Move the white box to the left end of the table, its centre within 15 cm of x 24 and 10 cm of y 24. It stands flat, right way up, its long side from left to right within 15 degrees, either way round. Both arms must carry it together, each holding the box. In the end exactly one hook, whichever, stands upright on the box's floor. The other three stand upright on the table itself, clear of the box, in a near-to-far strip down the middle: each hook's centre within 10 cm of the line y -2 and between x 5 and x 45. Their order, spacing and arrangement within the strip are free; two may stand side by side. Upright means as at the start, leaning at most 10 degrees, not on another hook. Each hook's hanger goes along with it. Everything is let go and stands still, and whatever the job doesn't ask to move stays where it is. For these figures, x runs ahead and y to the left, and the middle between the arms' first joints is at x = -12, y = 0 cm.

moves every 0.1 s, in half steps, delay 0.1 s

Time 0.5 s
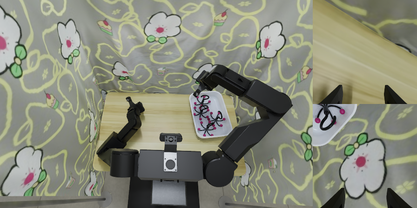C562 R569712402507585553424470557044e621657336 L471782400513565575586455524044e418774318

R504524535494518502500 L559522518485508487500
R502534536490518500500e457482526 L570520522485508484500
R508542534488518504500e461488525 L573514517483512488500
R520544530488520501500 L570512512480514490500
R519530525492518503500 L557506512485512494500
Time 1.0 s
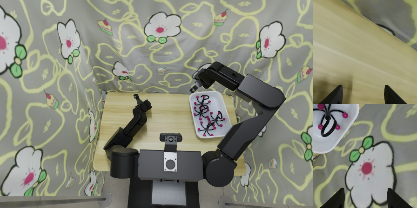C562 R570719407511588546432473568044e615655340 L486785403527572564582448524044e426775326

R524540525491518504500 L558500506485514497500
R531550521488522507500 L568498496478520497500
R529540518491518504500 L554492502487514500500
R532540519491518504500 L552488503487516500500
R536542521490520507500 L561498491479520499500
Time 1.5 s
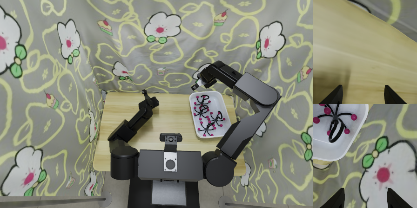C562 R577728411513592537443477579044e614659344 L500782403539579548583447520044e432770338

R532538519492518506500 L550494502487514500500
R532544516492518506500 L554490502487516500500
R533548517490522507500 L560496492479522499500
R533544513492520506500 L548494501486516501500
R531548511494518505500 L550492502488512501500
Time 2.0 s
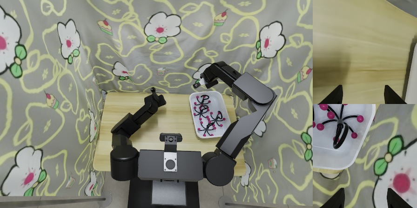C562 R583738414513595527455481587044e614665347 L514779400548583528584447514044e438763348

R528550511493520508500 L560498492483516501500
R530550510492518506500e511542514 L558496496487514500500e530462543
R533552507492518506500e513546513 L559494498490510500500e533460543
R526550511494520509500 L553496500492508506500
R525544513495518506500 L564498494490508503500
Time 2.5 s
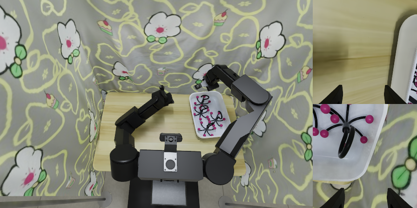C562 R589752415511598518469486594044e615674351 L528776399551585512585448510044e448755357

R527548512495518506500 L575498486488510501500
R527550512495518506500 L570500489488508501500
R523548510495518506500 L564500494491506502500e549470525
R517532509497512502500 L542502496494504502500e530472520
R514524509497510502500 L525502503499502506500
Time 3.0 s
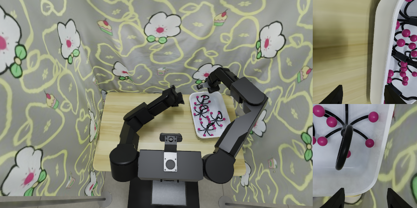C562 R593762417507599512480489597044e615680353 L545774395554584500584447508044e459751362

R514524509497510502500e499526508 L527504502
R514526509498510501500e499528508 L536504495497502502500
R504524509498508504500 L534502495497504502500
R507512510500506503500 L520502500e516478511
R507508512501506502500 L514504502497500502500e508480511
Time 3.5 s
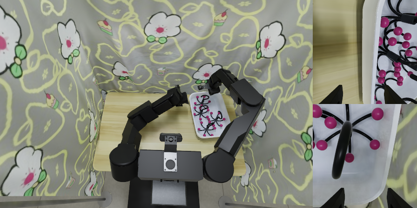C562 R596768417505600508487492599044e616685354 L552773394553585497585447508044e465748364

R502506509 L505504506
R500508507 L508506504
R500508510502504499500 L514506499498502501500
R502512509 L518504497
R500510507500504500500 L514504499
